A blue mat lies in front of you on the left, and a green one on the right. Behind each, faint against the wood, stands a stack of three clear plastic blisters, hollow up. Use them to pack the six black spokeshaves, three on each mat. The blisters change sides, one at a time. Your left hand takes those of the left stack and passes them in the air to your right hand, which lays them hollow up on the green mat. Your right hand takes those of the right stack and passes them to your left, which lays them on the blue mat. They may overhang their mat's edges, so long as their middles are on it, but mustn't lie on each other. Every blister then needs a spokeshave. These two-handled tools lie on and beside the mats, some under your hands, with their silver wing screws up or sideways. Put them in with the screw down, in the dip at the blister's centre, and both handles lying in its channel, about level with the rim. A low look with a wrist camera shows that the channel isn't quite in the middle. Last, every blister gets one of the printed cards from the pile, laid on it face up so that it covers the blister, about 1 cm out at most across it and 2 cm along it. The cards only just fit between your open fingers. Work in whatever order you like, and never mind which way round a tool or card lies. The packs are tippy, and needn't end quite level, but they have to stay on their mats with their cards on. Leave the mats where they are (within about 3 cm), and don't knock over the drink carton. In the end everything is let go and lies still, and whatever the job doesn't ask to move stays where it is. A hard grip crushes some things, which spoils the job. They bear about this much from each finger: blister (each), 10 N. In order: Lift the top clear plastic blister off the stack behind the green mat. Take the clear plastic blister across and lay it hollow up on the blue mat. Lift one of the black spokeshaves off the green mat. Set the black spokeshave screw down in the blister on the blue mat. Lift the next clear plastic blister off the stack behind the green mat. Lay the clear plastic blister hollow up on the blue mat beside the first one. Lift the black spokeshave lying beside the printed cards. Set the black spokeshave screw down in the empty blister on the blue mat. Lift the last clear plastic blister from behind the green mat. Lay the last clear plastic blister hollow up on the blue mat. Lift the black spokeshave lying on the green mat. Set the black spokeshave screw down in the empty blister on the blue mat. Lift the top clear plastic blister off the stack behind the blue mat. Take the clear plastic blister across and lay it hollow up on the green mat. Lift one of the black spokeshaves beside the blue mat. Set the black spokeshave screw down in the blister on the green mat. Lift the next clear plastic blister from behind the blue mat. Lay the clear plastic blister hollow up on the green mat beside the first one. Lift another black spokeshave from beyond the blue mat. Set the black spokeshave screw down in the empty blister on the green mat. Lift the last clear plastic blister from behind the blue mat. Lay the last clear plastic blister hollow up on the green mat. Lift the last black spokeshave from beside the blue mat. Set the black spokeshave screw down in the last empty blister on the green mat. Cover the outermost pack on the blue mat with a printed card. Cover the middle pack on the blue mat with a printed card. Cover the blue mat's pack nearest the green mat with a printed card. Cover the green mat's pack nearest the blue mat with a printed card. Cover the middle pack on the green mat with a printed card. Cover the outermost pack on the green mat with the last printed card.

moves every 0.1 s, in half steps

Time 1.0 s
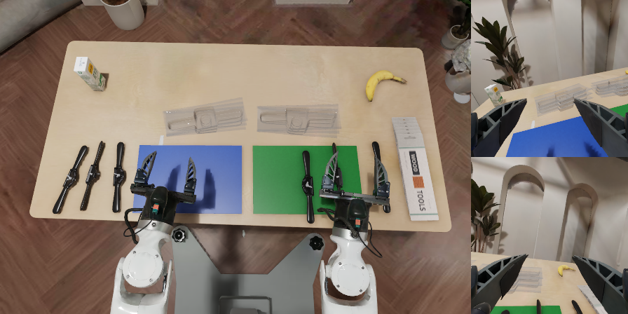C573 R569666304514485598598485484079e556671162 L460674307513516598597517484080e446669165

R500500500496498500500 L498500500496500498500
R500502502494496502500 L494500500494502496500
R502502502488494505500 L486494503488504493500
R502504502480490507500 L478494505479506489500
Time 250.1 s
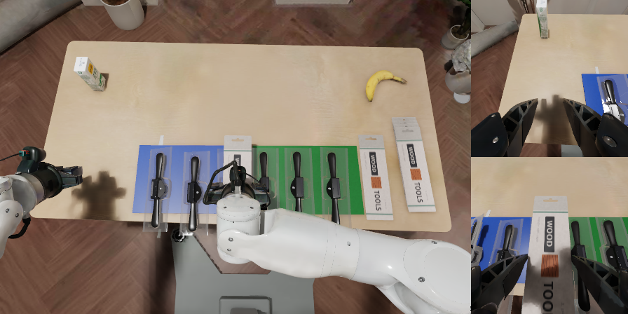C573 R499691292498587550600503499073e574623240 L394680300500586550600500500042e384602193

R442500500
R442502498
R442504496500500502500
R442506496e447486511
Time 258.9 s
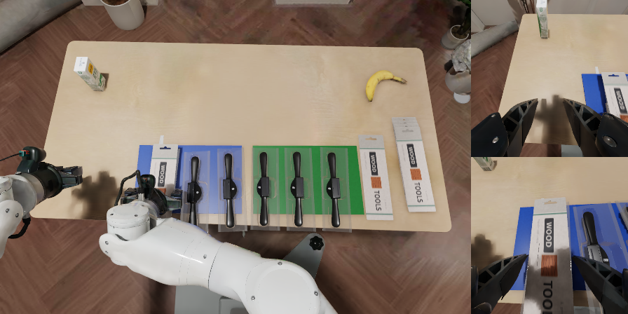C573 R447703291497586550600505496079e520626233 L394680300500586550600500500042e384602193

R506466500
R516450501
R539434508
R557428508
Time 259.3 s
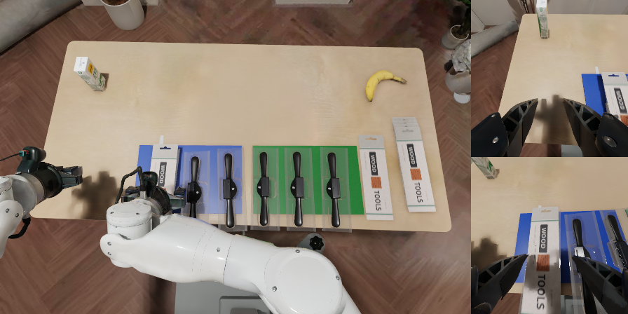C573 R452693290497587550600505497079e528622238 L394680300500586550600500500042e384602193

R577426513502500500500
R589426512
R583440513
R571454512
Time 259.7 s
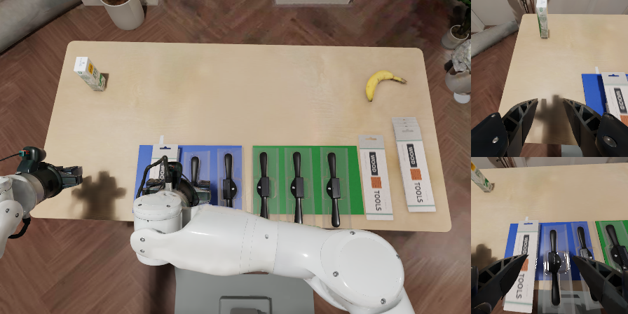C573 R468681292497586550600505497079e546617245 L394680300500586550600500500042e384602193

R553468507
R552480505500500498500e549464509
R558488502e555460509
R565496510
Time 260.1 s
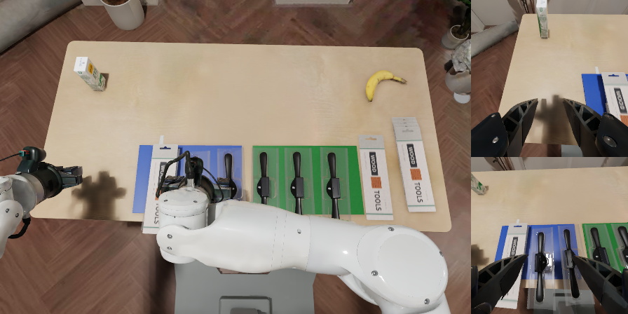C573 R480677293498587550600504497079e557612246 L394680300500586550600500500042e384602193

R561506508
R558512504
R558514502e550476497
R558516502e548472495
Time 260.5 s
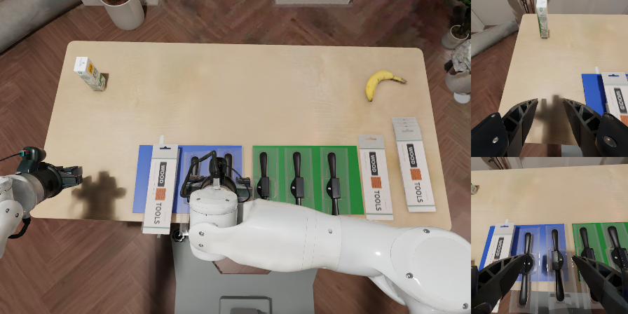C573 R491680293497587550600505497079e567610245 L394680300500586550600500500042e384602193

R561508508502500496500
R559510506
R556512502
R558512502
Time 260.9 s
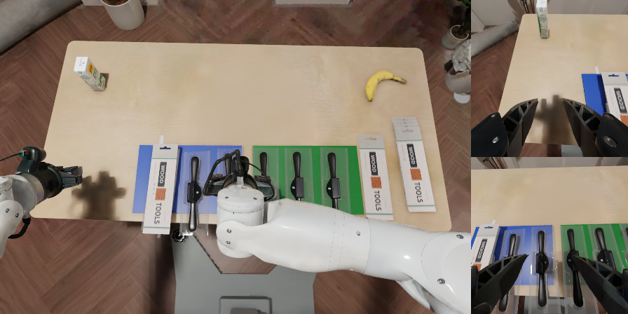C573 R502682295499587550600504497079e576608243 L394680300500586550600500500042e384602193

R558512502
R560514502
R558514502
R558514502e543490481
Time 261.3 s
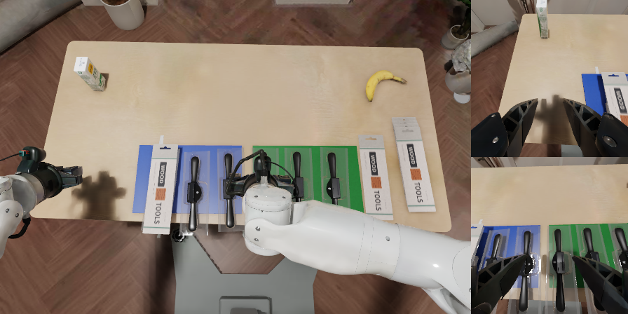C573 R514685295498587550600504497079e586608239 L394680300500586550600500500042e384602193

R558514500500498498500
R558510502
R558512502
R558512502
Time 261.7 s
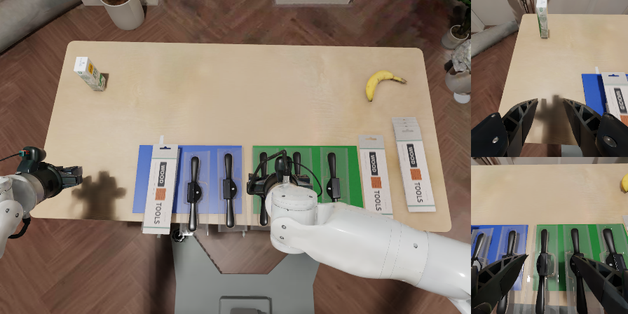C573 R525687296499586550600503498079e594606235 L394680300500586550600500500042e384602193

R558514502
R556512502
R558512500e536510470
R558512500e536512468
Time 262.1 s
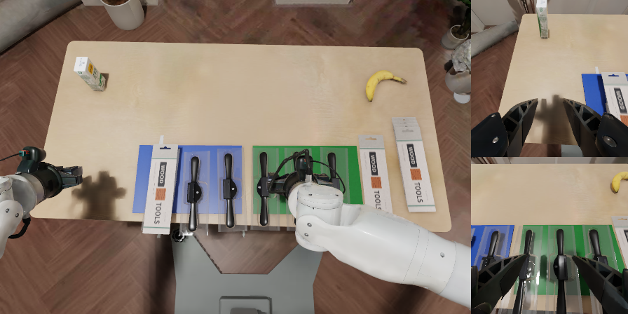C573 R537689297499586551600502498079e601607229 L394680300500586550600500500042e384602193

R556518498
R554516499
R558516498498500498500
R558518500
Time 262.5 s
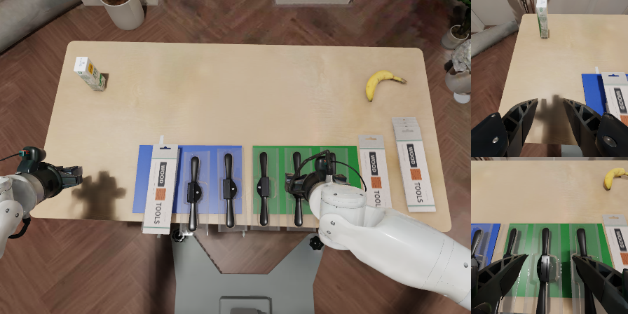C573 R548692298499586550600502499079e607607223 L394680300500586550600500500042e384602193

R558516502
R560514502
R560514500
R560516502e520510471
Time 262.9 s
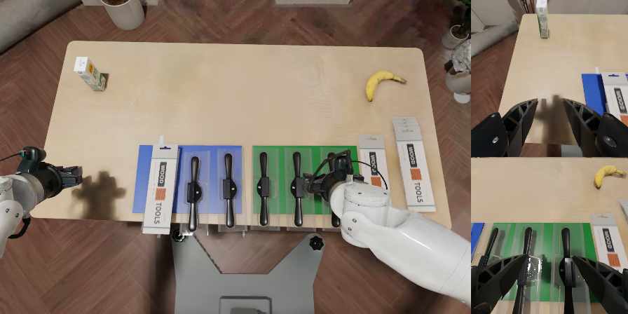C573 R559694299499586550600502499079e611607218 L394680300500586550600500500042e384602193

R558516502e518512471
R558518500500502498500
R558516500
R556516498
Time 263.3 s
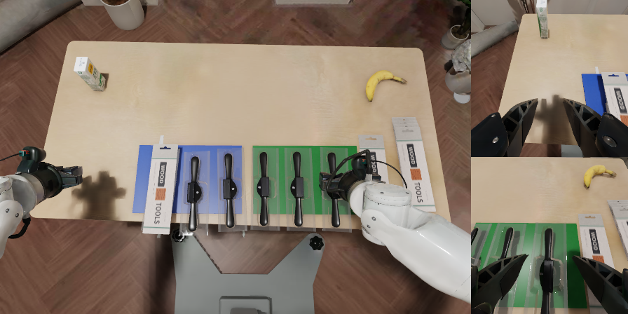C573 R570697300500586551600501499079e615608213 L394680300500586550600500500042e384602193

R558516498
R558518500
R560518500
R560518498
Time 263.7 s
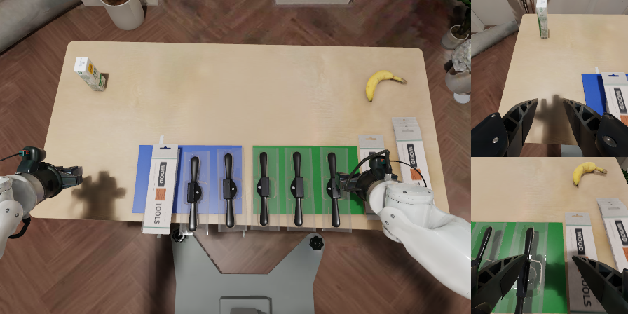C573 R582699301500586551600501499079e617608209 L394680300500586550600500500042e384602193

R560516498
R556516498498500498500
R550514499
R534512500e503512490
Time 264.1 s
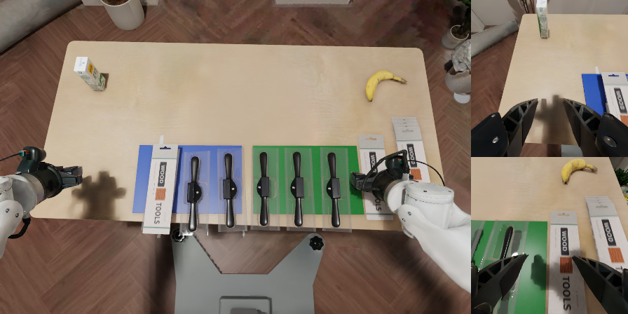C573 R592701301500586551600500499079e618608206 L394680300500586550600500500042e384602193

R528510498e503512492
R522512497
R524510496
R514506497
